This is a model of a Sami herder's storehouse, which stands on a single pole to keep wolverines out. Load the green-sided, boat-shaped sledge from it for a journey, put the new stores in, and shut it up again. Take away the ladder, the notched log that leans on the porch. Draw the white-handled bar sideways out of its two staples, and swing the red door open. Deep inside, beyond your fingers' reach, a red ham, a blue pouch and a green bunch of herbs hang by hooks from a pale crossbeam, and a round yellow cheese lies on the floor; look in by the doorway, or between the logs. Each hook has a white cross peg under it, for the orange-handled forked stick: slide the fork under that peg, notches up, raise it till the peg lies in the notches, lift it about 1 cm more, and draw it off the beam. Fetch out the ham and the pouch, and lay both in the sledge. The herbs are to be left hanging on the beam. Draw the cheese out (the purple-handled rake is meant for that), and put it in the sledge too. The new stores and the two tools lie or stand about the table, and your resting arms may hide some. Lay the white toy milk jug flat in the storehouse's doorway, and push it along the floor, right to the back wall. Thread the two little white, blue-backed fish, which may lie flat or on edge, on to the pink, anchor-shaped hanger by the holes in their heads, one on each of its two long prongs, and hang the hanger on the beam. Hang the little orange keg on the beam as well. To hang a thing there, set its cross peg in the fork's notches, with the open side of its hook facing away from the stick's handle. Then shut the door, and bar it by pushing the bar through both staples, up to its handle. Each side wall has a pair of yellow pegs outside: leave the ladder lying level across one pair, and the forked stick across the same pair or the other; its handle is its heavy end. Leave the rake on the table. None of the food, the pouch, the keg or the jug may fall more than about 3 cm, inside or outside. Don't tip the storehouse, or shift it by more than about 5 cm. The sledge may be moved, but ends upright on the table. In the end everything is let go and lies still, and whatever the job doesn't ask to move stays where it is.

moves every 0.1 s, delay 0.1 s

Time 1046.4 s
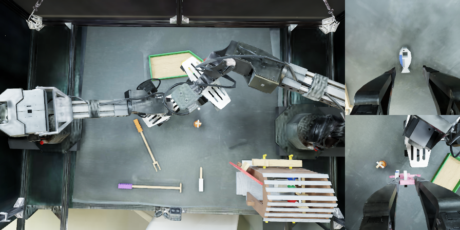C586 R506662271468590471436502577020 L485713259499600500579501562042

L496511499
L496510499
L496507498
L496504498
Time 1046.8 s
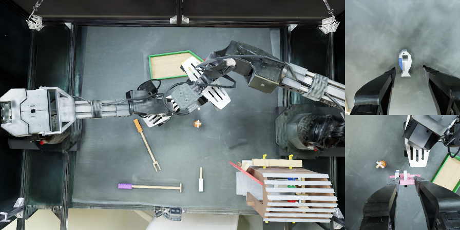C586 R506662271468590471436502577020 L485715259499600500579501562042

L495504498
L495504499
L496503498
L496502498
L497502499
L496503499
L496503498
L496503498
L497502499
L496503498
L496503498
L496503499
L497502499
L496502498
L496503498
L497502499
L496503499
L496503498
L496503499
L497502499
L496502499
L496503499
L496503498
L496502499
L496502499
L496502499
L496502498
L496502499
L496502498
L497502499
L497502499
L497502499
L497502499
L497501499
L497501499
L497502500
L497502499
L497502499
L497501499
L497501499
L498501499
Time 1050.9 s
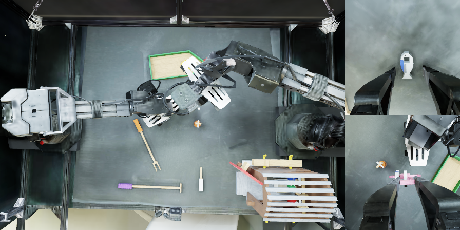C586 R506662271468590471436502577020 L485716259498600500579502562042

L498501499
hold
L499501499500500500460
L499500499500500500460
L498501499500500500472
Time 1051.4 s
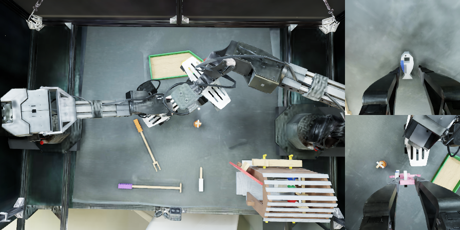C586 R506662271468590471436502577020 L484716259498600500579502562022

L498501499500500500484
L498501499500500500484
L499500499500500500484
L499500500
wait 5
L499495499
L498490499
L498479500
L499467502501501498490
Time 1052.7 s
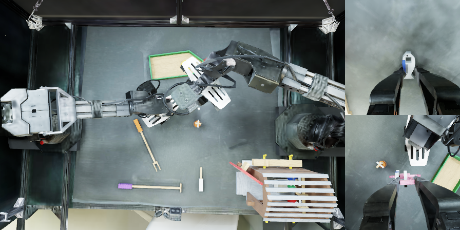C586 R506662271468590471436502577020 L484716259497600499579503562017

L502463514505504493490
L505464525508506488490
L503470535510507485490
L502474540512508484490
